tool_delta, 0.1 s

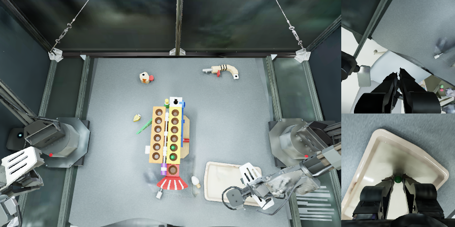R 289 813 -14, -1 100 0, 42 0 -91, 12. L -327 513 -8, 18 95 -25, 82 0 57, 0. Camera 828, 0 95 32, 100 0 0

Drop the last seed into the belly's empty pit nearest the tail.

R499500496500500500488 L500500500
